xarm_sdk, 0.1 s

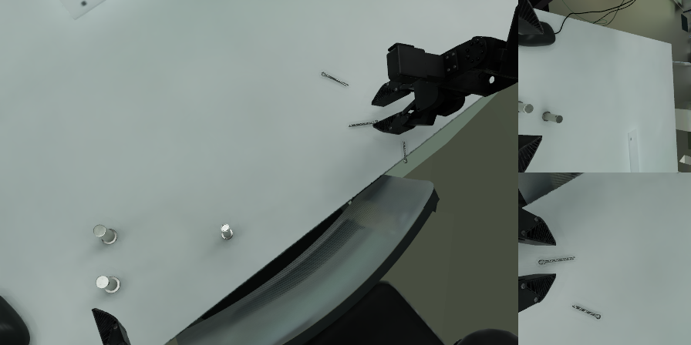R 379 -338 57, 28 36 -89, 80 -60 1, 35. L 379 241 230, 81 -8 -58, -12 -99 -3, 108. Camera 223 40 1002, 20 -15 -97, -61 -79 0
right.set_servo_cartesian([379.3, -337.6, 56.9, 179.4, -27.2, 53.5])
right.set_gripper_position(279)
left.set_servo_cartesian([378.5, 241.1, 230.2, -177.5, -54.6, -8.7])
left.set_gripper_position(850)

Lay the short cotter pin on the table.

right.set_servo_cartesian([373.6, -337.9, 53.2, 179.9, -27.0, 53.9])
right.set_gripper_position(281)
